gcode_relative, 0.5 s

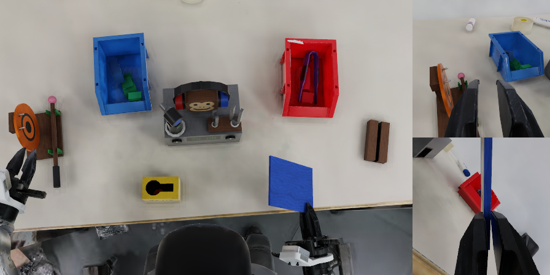R 159 -213 71, 99 13 10, 0 -61 79, 5. L 261 332 186, 95 -18 -25, -18 -98 2, 16. Camera 89 -1 922, 26 0 -97, -2 -100 0

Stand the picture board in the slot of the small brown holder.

T1 G91 G1 X14.4 Y40.0 Z18.3 A37.0 B-2.1 C4.0 S0.0
T2 G91 G1 X0.0 Y0.0 Z0.0 A0.0 B0.0 C0.0 S17.4
